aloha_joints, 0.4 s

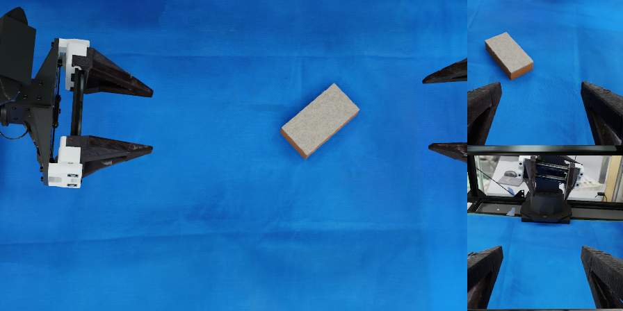R joints 1 -54 69 0 -14 -2, -7 -179 291, -2 100 -2, 100 3 4, 63. L joints 1 -32 60 0 -9 -8, 4 119 228, 1 -96 -30, -99 -6 14, 63. Camera -168 22 776, 23 0 -97, 1 -100 1
[0.014, -0.563, 1.039, -0.008, -0.163, -0.138, 1.00, 0.025, -0.938, 1.199, -0.007, -0.248, -0.036, 0.99]

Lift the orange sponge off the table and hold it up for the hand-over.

[0.046, -0.339, 0.869, 0.027, -0.095, -0.216, 1.00, 0.025, -0.938, 1.199, -0.007, -0.248, -0.036, 0.99]
